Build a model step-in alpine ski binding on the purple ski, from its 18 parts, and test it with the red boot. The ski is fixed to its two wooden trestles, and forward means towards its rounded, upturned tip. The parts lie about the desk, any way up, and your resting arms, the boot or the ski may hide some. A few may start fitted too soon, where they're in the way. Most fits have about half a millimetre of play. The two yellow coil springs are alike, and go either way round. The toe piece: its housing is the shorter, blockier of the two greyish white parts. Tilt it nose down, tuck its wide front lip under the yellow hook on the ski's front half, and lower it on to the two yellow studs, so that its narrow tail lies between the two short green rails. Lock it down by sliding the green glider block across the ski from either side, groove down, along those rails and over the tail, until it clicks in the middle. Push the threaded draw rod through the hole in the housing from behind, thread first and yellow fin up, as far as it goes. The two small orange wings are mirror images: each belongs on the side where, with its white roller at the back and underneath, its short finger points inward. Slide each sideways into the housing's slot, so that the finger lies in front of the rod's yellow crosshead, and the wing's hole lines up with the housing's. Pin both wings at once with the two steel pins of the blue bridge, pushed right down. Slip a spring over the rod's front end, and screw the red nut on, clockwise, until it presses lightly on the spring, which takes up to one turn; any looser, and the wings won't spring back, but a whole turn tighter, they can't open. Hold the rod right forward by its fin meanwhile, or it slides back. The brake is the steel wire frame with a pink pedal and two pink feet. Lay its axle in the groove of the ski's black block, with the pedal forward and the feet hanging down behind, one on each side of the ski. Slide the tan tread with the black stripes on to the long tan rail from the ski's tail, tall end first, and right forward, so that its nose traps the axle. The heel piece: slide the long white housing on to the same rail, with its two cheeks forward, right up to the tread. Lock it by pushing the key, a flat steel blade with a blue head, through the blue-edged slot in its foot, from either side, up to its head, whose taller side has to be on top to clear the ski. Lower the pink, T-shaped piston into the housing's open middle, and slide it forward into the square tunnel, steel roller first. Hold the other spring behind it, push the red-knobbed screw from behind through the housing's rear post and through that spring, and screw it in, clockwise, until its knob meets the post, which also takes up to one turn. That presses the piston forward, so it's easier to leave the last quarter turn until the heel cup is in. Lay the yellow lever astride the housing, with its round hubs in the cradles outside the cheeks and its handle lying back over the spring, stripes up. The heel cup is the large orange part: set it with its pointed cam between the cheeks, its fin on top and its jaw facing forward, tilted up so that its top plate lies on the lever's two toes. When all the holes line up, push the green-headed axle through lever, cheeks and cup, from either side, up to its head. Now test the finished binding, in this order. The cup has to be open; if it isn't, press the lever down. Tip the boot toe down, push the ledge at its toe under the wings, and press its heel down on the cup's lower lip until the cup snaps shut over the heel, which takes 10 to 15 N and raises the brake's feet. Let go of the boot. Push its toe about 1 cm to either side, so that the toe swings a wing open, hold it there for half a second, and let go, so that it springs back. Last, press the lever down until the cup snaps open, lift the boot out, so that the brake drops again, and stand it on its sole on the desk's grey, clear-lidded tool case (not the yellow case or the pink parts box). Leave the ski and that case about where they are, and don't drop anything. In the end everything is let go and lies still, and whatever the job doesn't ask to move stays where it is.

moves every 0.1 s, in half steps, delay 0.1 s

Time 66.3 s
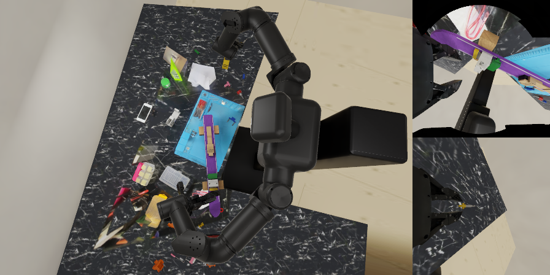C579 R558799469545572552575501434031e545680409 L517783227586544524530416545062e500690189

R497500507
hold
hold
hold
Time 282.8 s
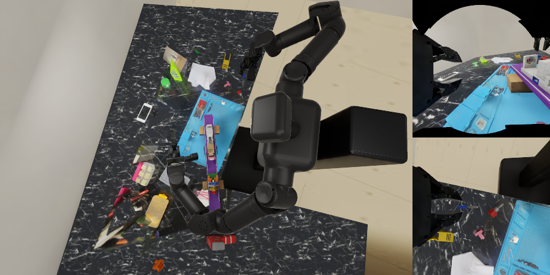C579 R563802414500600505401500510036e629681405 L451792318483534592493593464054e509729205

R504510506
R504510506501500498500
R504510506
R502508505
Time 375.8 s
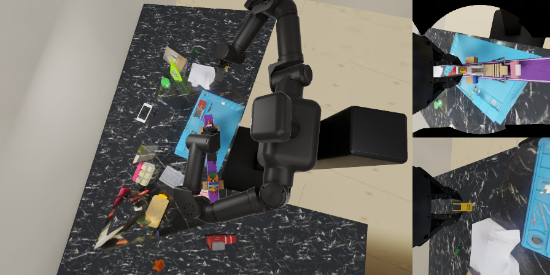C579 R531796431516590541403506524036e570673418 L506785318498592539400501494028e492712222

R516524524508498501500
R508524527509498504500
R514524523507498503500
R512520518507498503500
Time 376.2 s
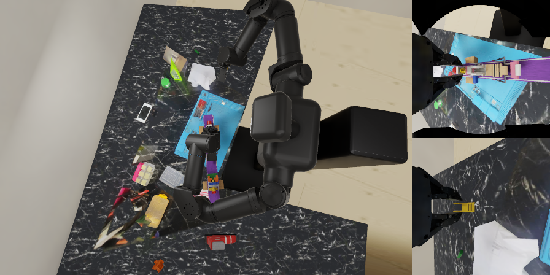C579 R533801436513587547403502523036e569677418 L506785318498592539400501494028e492712222

R509516515506500501500
R506514511504498500500
R504510510
R504508510504500502500
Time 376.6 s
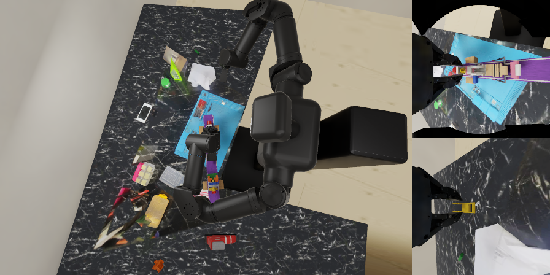C579 R534803439512586550403501522036e569679418 L506785318498592539400501494028e492712222

R502510510
R505510509504498502500
R506508507
R506504502
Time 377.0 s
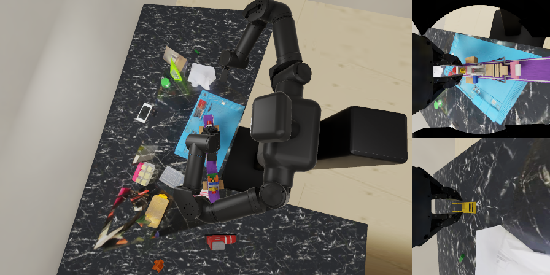C579 R535805440511585552402499521036e568680418 L506785318498592539400501494028e492712222

R499502502
hold
hold
hold
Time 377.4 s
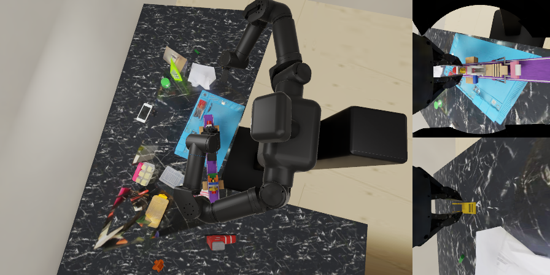C579 R535805441511585552402499521036e568681418 L506785318498592539400501494028e492712222

hold
R502512505503500499525
R502520510503500499525
R504522510503500497518
R503518508503500497506
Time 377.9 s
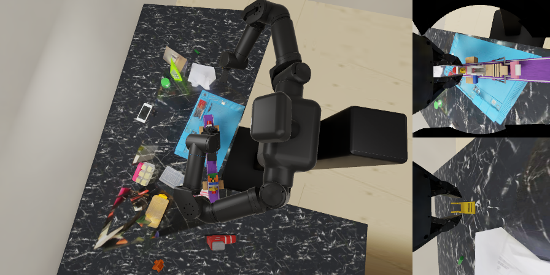C579 R535808443511584554402499522059e567683418 L506785318498592539400501494028e492712222

R502514505
R503508503
R503508503
R502510505
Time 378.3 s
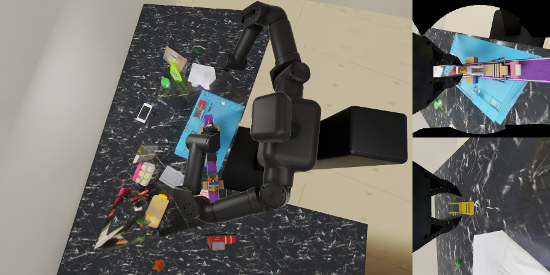C579 R535810444511583554402499521059e565685418 L506785318498592539400501494028e492712222

R504512506
R502512505
R501506503
hold
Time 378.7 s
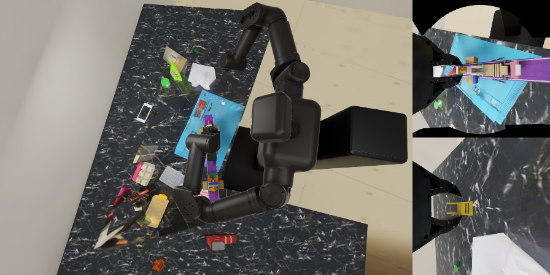C579 R535812445512583554402499521059e565686417 L506785318498592539400501494028e492712222

hold
hold
R501500498500500500494
R500500500500500500494
R500500500500500500488
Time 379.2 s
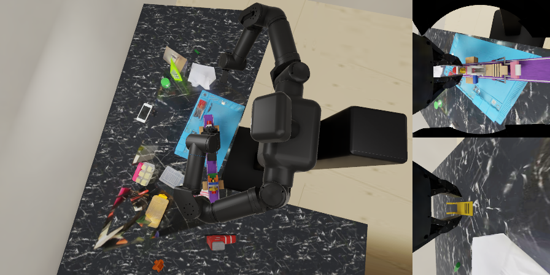C579 R536812445512583554402500521056e564686417 L506785318498592539400501494028e492712222

R500500500500500500488
R500500500500500500488
R500500500500500500488
R500500500500500500488
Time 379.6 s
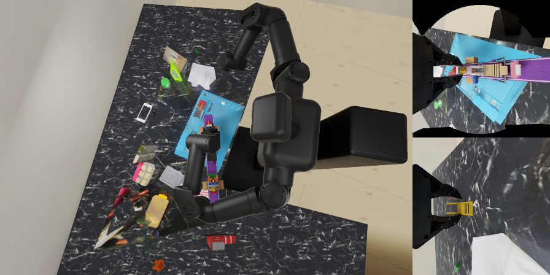C579 R536812445512583554402500521041e564686417 L506785318498592539400501494028e492712222

R500500500500500500488
R500500500500500500488
R500500500500500500494
R500500500500500500494
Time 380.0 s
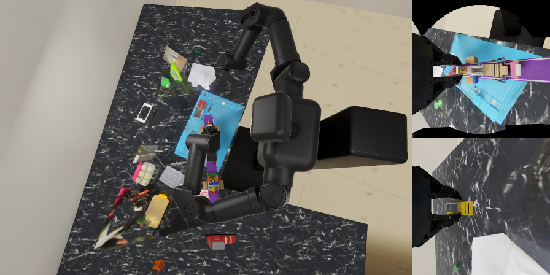C579 R536812445512583554402500521039e564686417 L506785318498592539400501494028e492712222

R500500500500500500494
R500500500500500500504
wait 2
R496466490494502499500 L498456506510496491526
R492434479487504499500 L496410509520492483526
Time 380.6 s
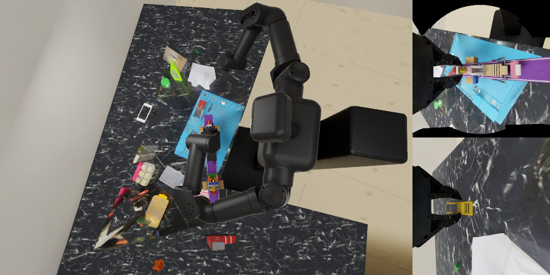C579 R537810444513584553402502522039e567684418 L507782318501591541400504493035e492711219

R477438466480508502500 L485402511525490482519
R472458458474512504500 L487418510523490482507
R475472468479510504500 L492444508517492486500
R475472461476510501500 L492448509520492484500
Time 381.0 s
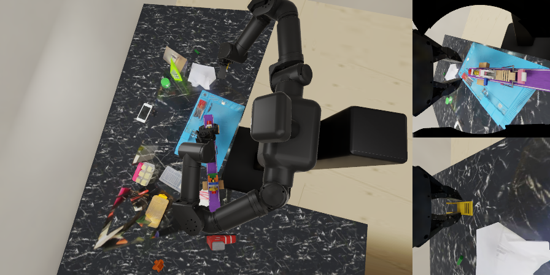C579 R533801436516591538404505528039e575677419 L504765320509583555402518488054e494707209

R476468449470514500500 L496444509524492480500
R467464449469516502500 L490446509526488479500
R468466447467516501500 L492450509527488477500
R468464447467514501500 L492458508527488477500
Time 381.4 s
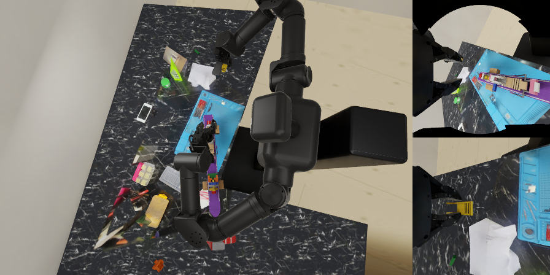C579 R530795424521597513408516535039e580675420 L503753322517569570408536487054e498707200

R470464448467514501500 L492460509527488477500
R470466448467516501500 L492468508525490476500e528508464
R468466447467516501500 L491472507525490476500
R471468446467514501500 L489482506525488476500
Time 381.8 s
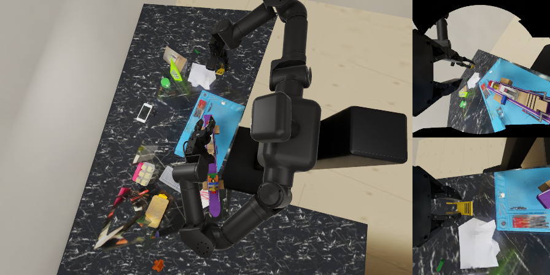C579 R524788412522597486412526540039e583676420 L502745324521550584416554490054e504710193

R477470447466514499500 L491486507525488476500
R479470448466514499500 L491496507524488475500
R478468449468514497500 L491504507524488475500
R479470448468514497500 L491526505525488476500
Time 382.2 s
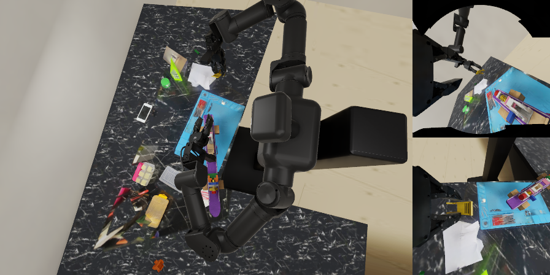C579 R519781400520589459417537541039e581676420 L500742326521529593427568495054e510714189

R478470449466514499500 L491544505525488476500
R481470448467514497500 L499540502512494483500
R481472448468514497500 L504520502501498492500
R480470446467512497500
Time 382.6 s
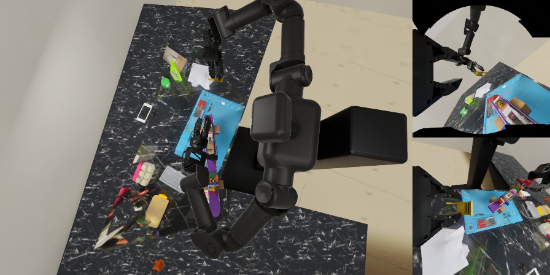C579 R514774388515576436421548539039e578676420 L499747326519517597435576499054e515720188

R481470446467512497500
R481472448468514497500
R481472446467514497500
R481472446467512497500
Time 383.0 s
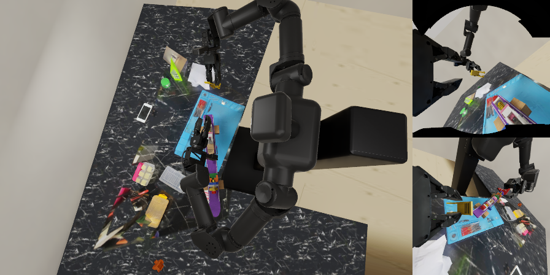C579 R509766376508556418426558533039e574677419 L499747326519517597435576499054e515720188

R482474445467512497500
R482472445465514496500
R484472445465514496500
R484472445467512497500
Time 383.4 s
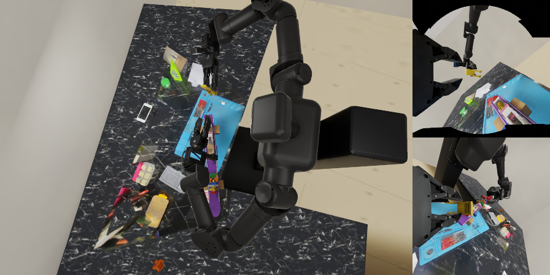C579 R504759365499533406430567524039e571679419 L499747327519516597435576499054e515720188

R485472444467512497500
R484470441465512496500
R486472440465512496500
R494486463481506498500
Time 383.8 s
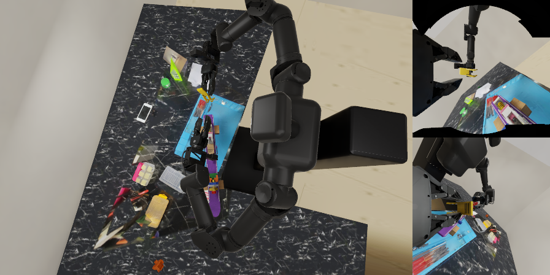C579 R499752353489509401433573514039e568682418 L498747327519516597435576499054e515720188

R498488469484504497500
R487478464478508500500
R493482460477506499500
R499492476487502499500
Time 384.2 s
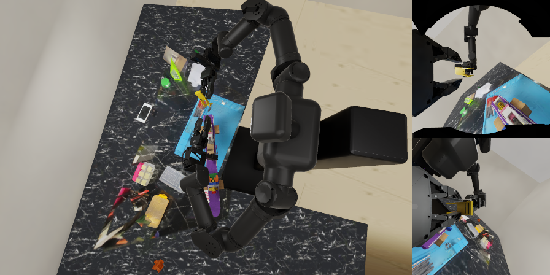C579 R497749347484495401434575507039e565685418 L498747327519516597435576499054e515720188

R500494480490502498500
R495488481487504499500
R498490480487504499500
R499492482492502499500
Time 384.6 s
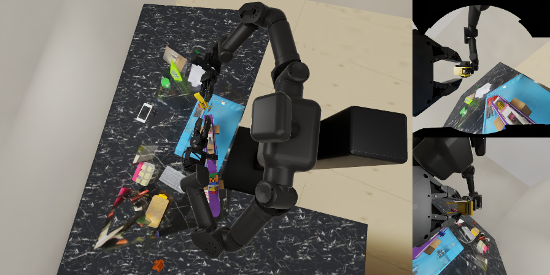C579 R496747344481488403434575504039e564687417 L498747327519516597435576499054e515720188

R498492484494500499500
R497492488494502499500
R498494488494502499500
R500494489494502499500
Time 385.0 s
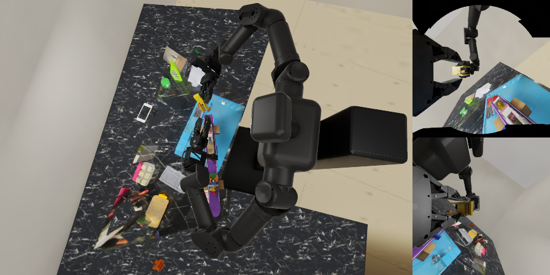C579 R496746342479485403435576502039e563688417 L498747327519516597435576499054e515720188

R499492487494502499500
R500494489
R501498494
hold
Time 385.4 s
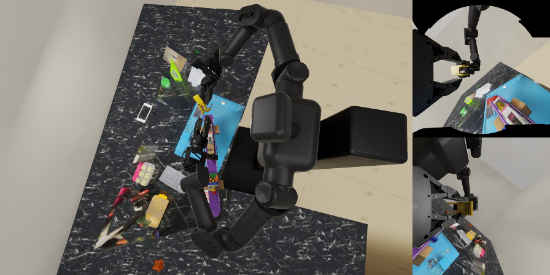C579 R495745340478482404435576501039e563688417 L498747327519516597435576499054e515720189

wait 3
L505504519
L507508534501500503500
L508506527
L506508522
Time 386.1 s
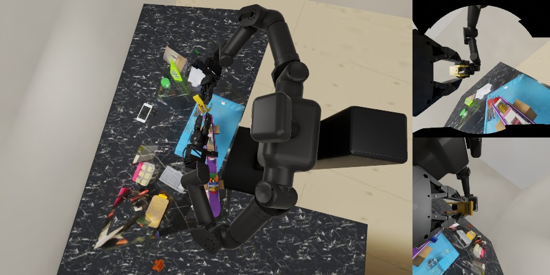C579 R495745340478482404435576500039e563689417 L499748331518516597435576500054e514723191

L506508522
L507506520
L504506517
L503506514
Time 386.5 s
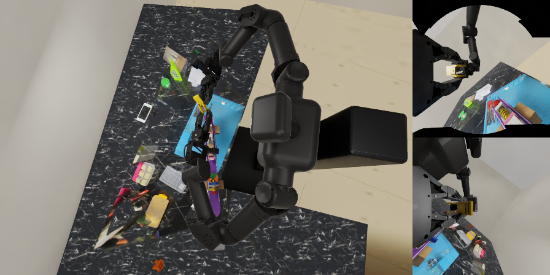C579 R495745340478482404435576500039e563689417 L500749335518516597435576500054e513725194

L502504510
L501502507
L501504507
L502504510
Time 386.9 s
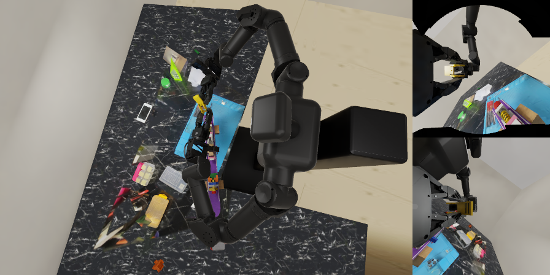C579 R495745340478482404435576500039e563689417 L501749337518516597435576500054e512726196

L502504512
L501502507
hold
hold
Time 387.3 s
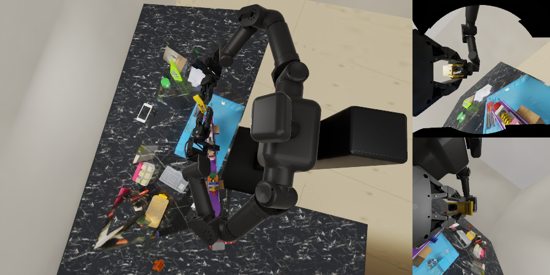C579 R495745340478482404435576500039e563689417 L501750339518516597435576500054e512726197

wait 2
L500500500500502500494
L500500500500502500494
L500500500500500500488
L502500501500500500488
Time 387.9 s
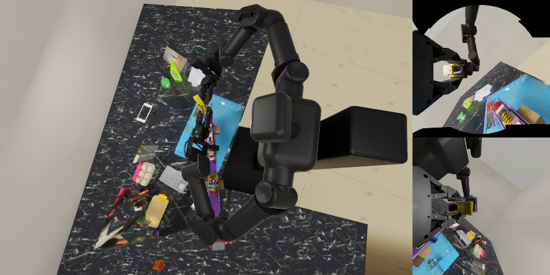C579 R495745340478482404435576500039e563689417 L501750339519516597435576500047e512726197

L502500501500500500488
L503500499500500500488
L503500499500500500488
L503500499500500500494
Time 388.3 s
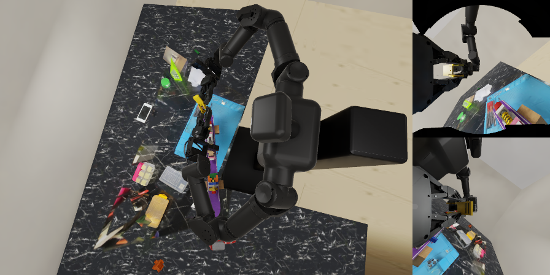C579 R495745340478482404435576500039e563689417 L501750339519516597435576500039e512726197

L503502499500500500494
L503502499500500500494
L502502501500500500504
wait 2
R500500500500500500514
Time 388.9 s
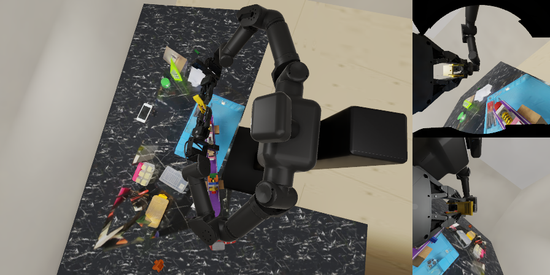C579 R495745340478482404435576500039e563689417 L501750339518516597435576500039e512726197

R501500498500500500513
R501500498500500500510
hold
hold
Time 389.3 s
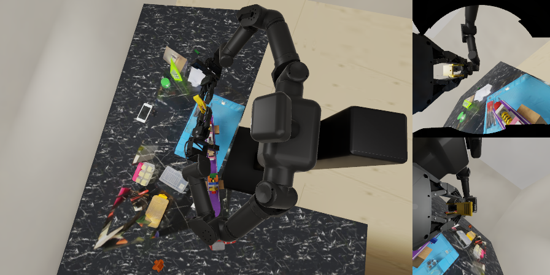C579 R495745340478482404435576500050e563689417 L501750339518516597434576500039e512726197

hold
R503504514
R507506525
R505508528
R506510522
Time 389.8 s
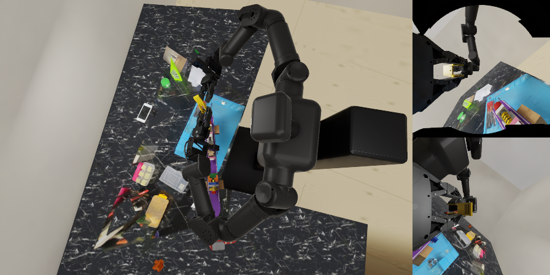C579 R496745343479481404435576500050e563689417 L501750339518516597434576500039e512726197

R505508519
R506508518
R504506517
R505506515
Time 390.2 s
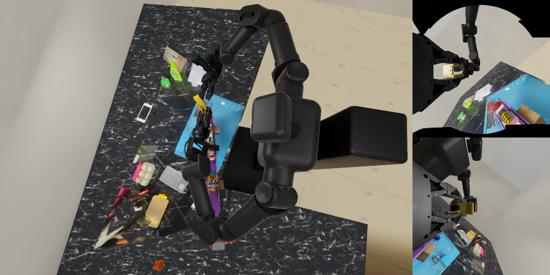C579 R497746346479481404435576500050e564689417 L501750339518516597434576500039e512726197

R505506515
R503506512
R503506508
R503504503
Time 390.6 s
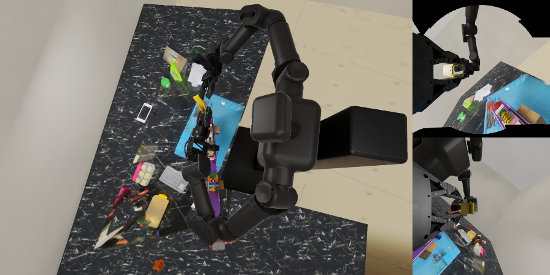C579 R497746348478481404435576500050e564689417 L501750339518516597434576500039e512726197

R503504503
R503504503
R503504503
R503504503
R503502503
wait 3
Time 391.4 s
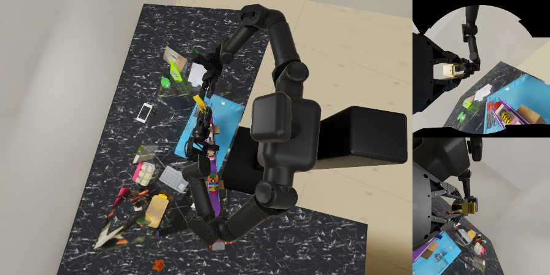C579 R497747348478482404435576500050e565689417 L501750339518516597434576500039e512725197

hold
L503512482491504511500
L507526464482508523500
L504528456477508529500
L505528458477508529500
L506526459479508530500
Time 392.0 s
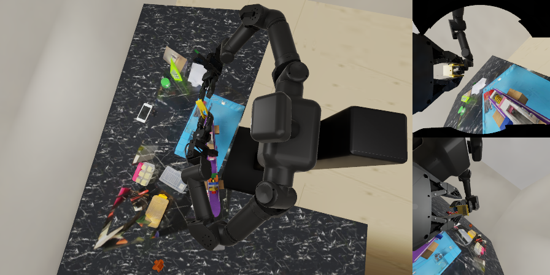C579 R497747348478482404435576500050e565689417 L503756331519534592422562493039e511721193

L505526457479508530500
R529504504503496493500 L505522463481508524500
R559508505506492485500 L504518471485506520500
R568506509507494483500 L503516473488504519500
